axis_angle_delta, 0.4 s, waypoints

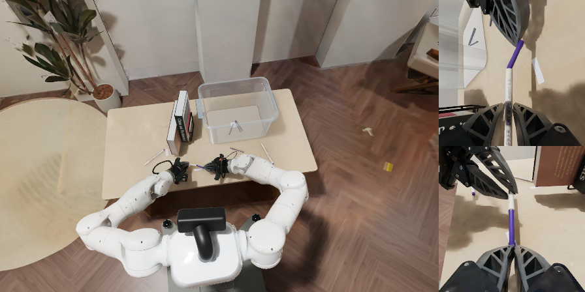R 463 6 40, 21 84 -50, 97 -24 -1, 6. L 478 105 64, 64 -48 -61, -62 14 -77, 9. Camera -114 -45 1360, 47 -2 -88, -6 -100 0

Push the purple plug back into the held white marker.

right position: 0.0 0.2 0.2; rotation: -0.99 0.16 -0.06 4.4; gripper: 0.0
left position: 0.0 -0.1 0.0; rotation: -0.94 0.27 -0.23 1.0; gripper: 0.0
